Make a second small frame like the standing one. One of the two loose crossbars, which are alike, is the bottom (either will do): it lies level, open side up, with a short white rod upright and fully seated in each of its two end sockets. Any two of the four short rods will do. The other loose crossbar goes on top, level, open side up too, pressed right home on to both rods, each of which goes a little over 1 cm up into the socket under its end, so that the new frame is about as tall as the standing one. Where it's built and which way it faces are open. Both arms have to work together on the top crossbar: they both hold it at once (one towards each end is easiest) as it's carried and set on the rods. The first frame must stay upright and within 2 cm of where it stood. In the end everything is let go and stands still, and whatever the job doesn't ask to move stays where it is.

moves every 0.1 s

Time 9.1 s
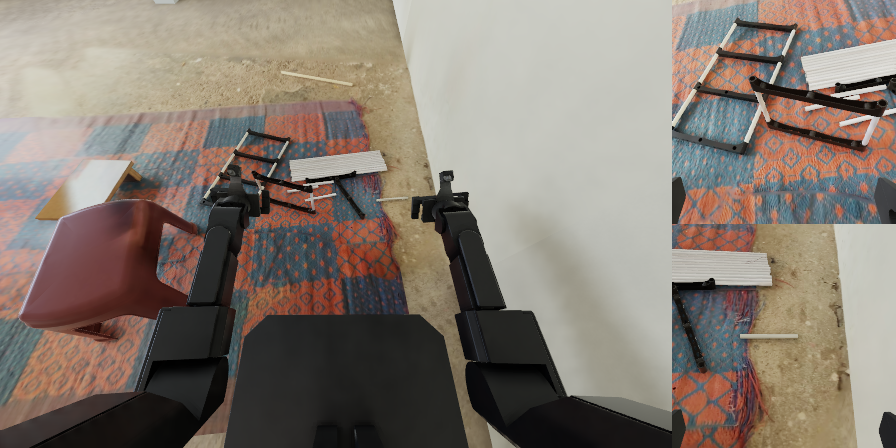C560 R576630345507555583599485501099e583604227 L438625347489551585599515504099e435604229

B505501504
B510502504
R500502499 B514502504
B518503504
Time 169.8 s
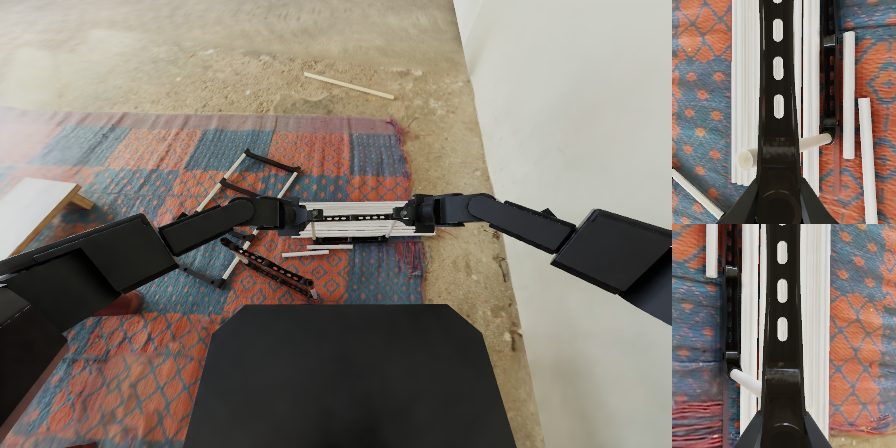C560 R548638335456580541499454589018e621563271 L480638333541581541501545410018e401569274

L499500502 B515494500
L499500502 B519493500
L499500502 B515494500
L499500502 B511496500
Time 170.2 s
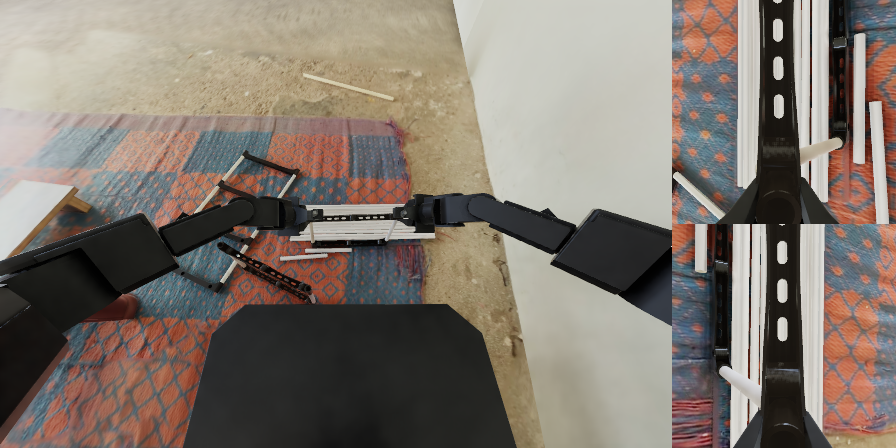C560 R547639336456580540498454589018e620564272 L479639333541581541502545411018e400571273

L499500502 B506497500
L499500502
L499500502
L499501502
L498501502
L499500501 B504497500
B508495500
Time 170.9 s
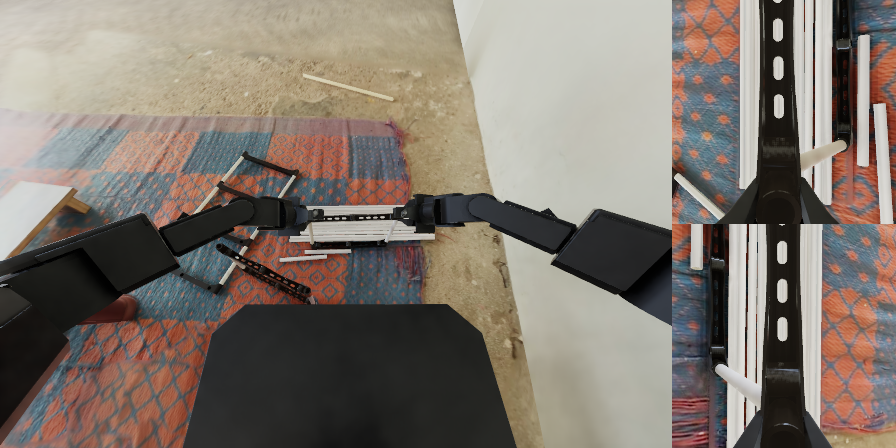C560 R547639335456580540498454589018e620564272 L479640333541581541502545410018e400571273

L498500501 B511494500
L498500501 B510494500
B507496500
hold
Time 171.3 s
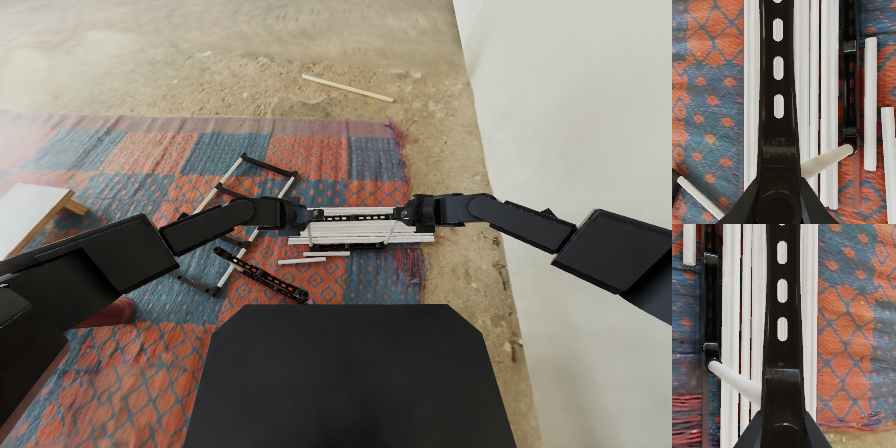C560 R549639335456580541499454589018e621564272 L480639333541581541502545410018e401570274

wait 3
R499503500 L500502501
R499504500 L500504501
R499505501499499500490 L500506501
R499507501497499500490 L498507501
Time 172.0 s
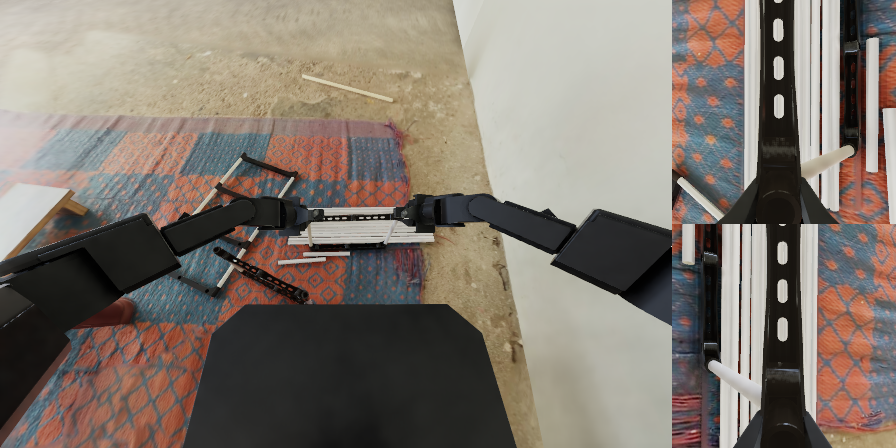C560 R549640335456580540499454589018e621564272 L481640333541581541502545410018e402570274

R499506502493500500490 L498507501495500500490
R499505502489500500490 L498506501490500500490
R500506502488501499490 L497506503488499500490
R501507502488501499490 L498506503488499501490
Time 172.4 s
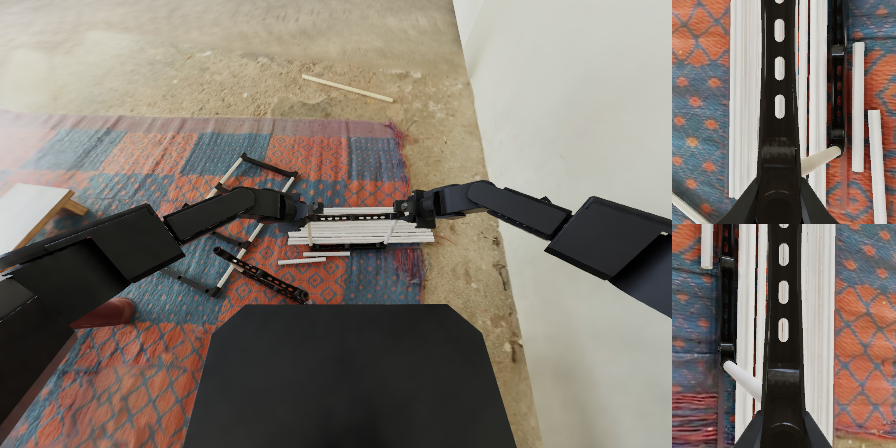C560 R549639336455585529498466594018e619563276 L480640334542585531503533406018e403569277

R500507502488501499490 L497507501488500501490
R500507502488500499490 L497507501488500501490
R500508501488500499490 L497508500488500501490
R501509500487501499490 L498509499487500501490
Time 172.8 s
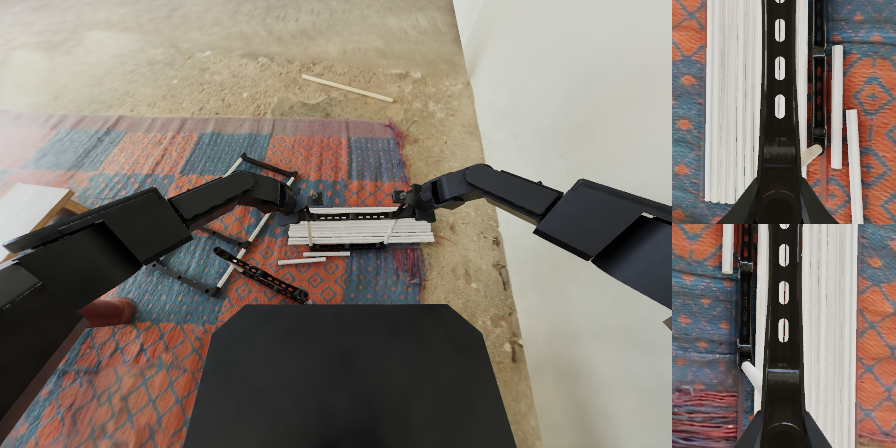C560 R548639337455588516498481598018e615561281 L480640335543589517503518402018e406567282

R500510497489501499490 L497511496489500502490
R499511494491500498490 L496512493491500502490
R498512489491500498490 L495512488492500502490
R497513489492500499490 L494514487492500502490
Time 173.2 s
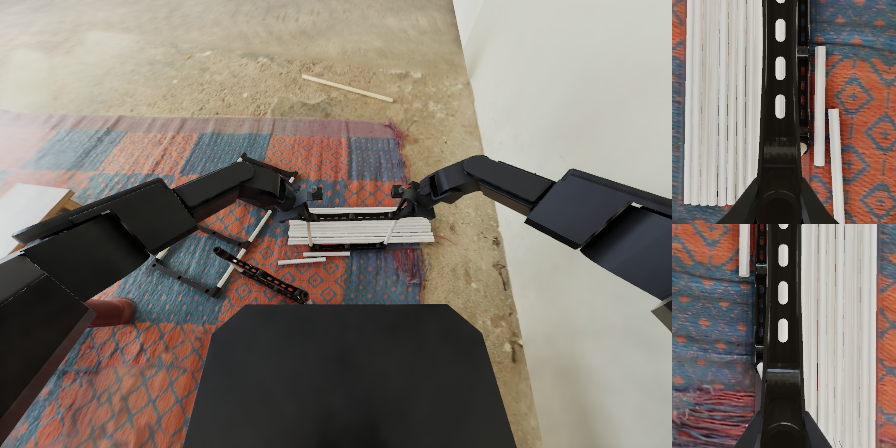C560 R548639337455589507498491600018e613560284 L480640335543590508503508400018e408566284

R498513489495500499490 L495514488495500502490
R498515488494500499490 L495515488494500502490
R498516485493499498490 L496516484493501501490
R498516487494499498490 L495516486494500502490
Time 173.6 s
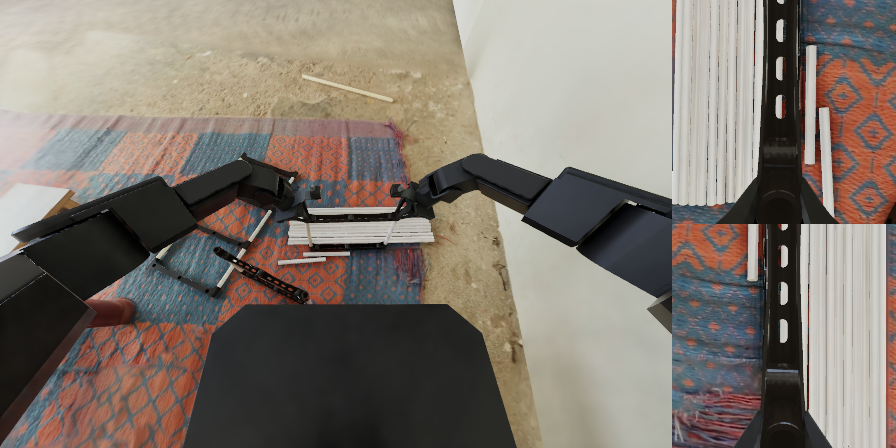C560 R547639336455589504498495600018e612560285 L479640334543590505504504400018e408565285

R499516488495499498490 L497516487496501502490
R500516488496499498490 L497516487496501502490
R500516488496500498490 L498516487496501502490
R500516487496500498490 L498516487497501502490
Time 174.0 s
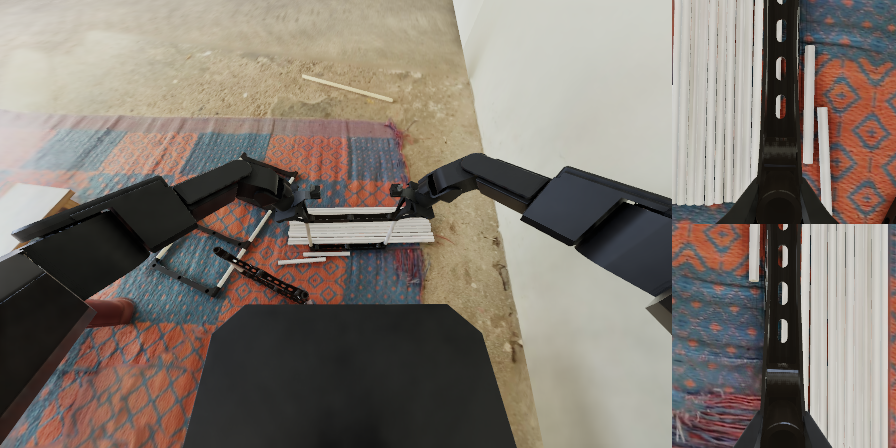C560 R547639336455589503498496600018e611560285 L479640334544590504504503400018e408565285

R500516487496499498490 L498516487497501502490
R500516487496499498490 L498516487497501502490
R500516488496499498490 L498516486497501502490
R500516488496499498490 L498516486497501502490
R500516488496499498490 L499516486496501502490
R500516488496500498490 L498516486496501502490
R500515488496500498490 L498516487497501502490
R500516487496499498490 L498516487497501502490
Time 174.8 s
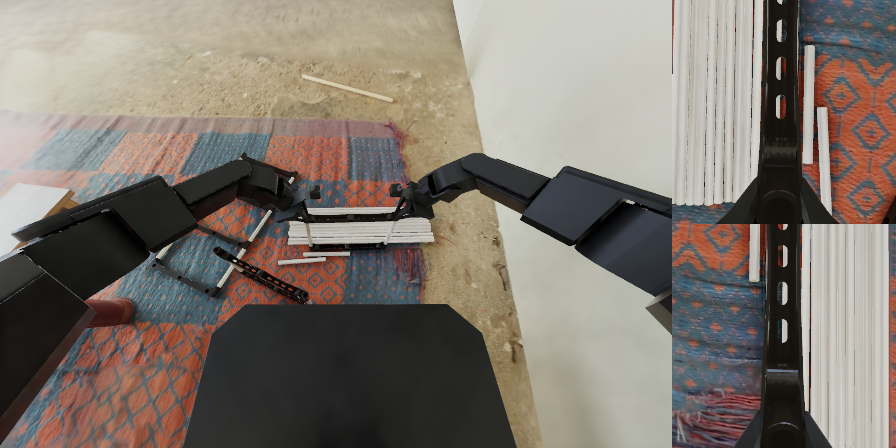C560 R547639336455589503498496600018e611560285 L479640334544590504504503400018e408565285

R500516488496499498490 L498516486497501502490
R500500500500500500490 L500500500500500500490 B500500500
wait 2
R499502498
R499503496498499500490 L500502498
R498504495497498500490 L498502496499502500490
R497505493497499500490 L499503494498502500490
R498506492497499500490 L498504494
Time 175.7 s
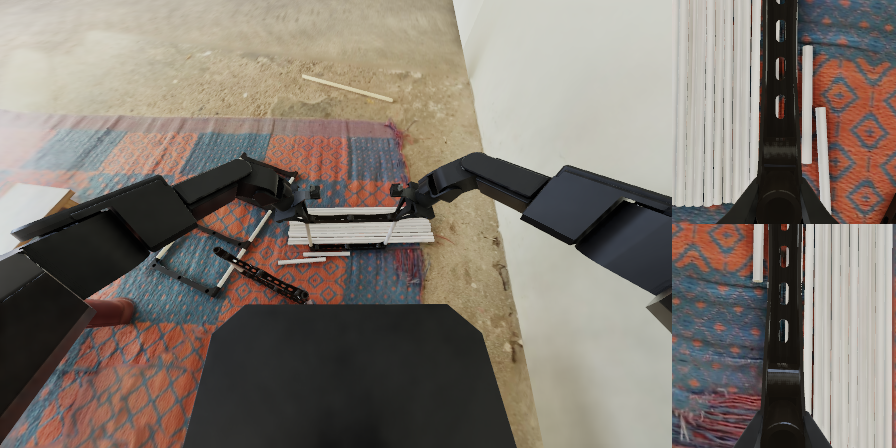C560 R547639335455589501498497600018e611560286 L479640333544590503503502400018e408565285

R498505493 L498505493498501501490
R498506493497499499490 L498505492
R498507492 L498506492
R498508492 L498507491
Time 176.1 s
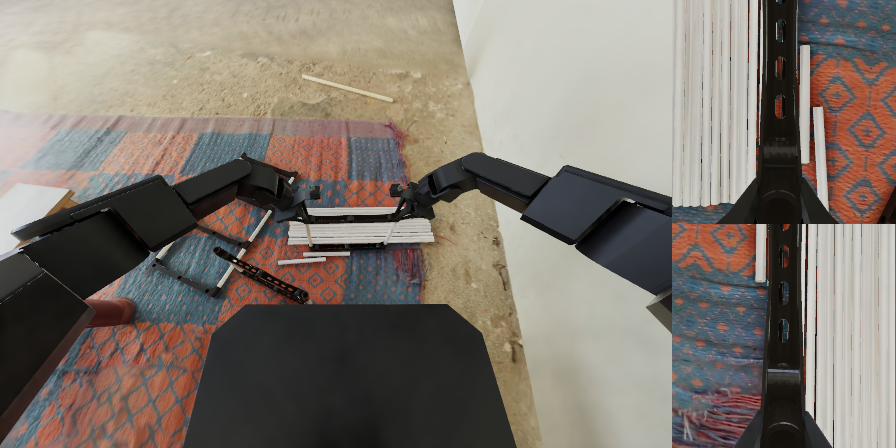C560 R547639335455589501498498600018e611560286 L479640333544590502503501400018e408565285

R499507493 L499507491
R499507492 L499507491
R498508492 L499506491
R497507492 L499506491
R497507492 L499507491
R498507492 L499506491
R498507492 L499506490
R498507492 L499507490
R497507492 L499507491
R497507492 L499506491
R497507492 L499506491
R497507492 L499507491
R498507492 L499506491
R499507493 L499506491
R499507493 L499506491
R499507493 L499507491
R499507493 L499506491
R499506493 L499506489
R499505492499498500490 L499506487498500500490
R499503493 L499505487
R499501494 L499504488
